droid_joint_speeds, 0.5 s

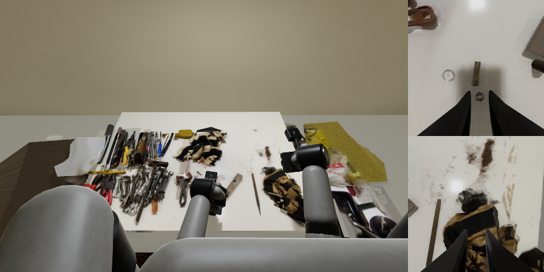R joints 17 1 3 -124 -42 70 -45, 511 -233 141, 53 8 -84, 14 -99 0, 18. L joints 23 -3 -18 -105 -3 72 12, 399 51 14, 25 -3 -97, -15 -99 0, 19. Torso joints 327. Base. Camera 64 61 738, 70 1 -71, 1 -100 0

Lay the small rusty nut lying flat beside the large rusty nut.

[0.00, 0.00, 0.00, 0.00, 0.00, 0.00, 0.00, 0.78, 0.01, 0.01, 0.00, -0.01, 0.00, 0.00, 0.00, 1.00, 0.000, 0.000, 0.000, 0.000]
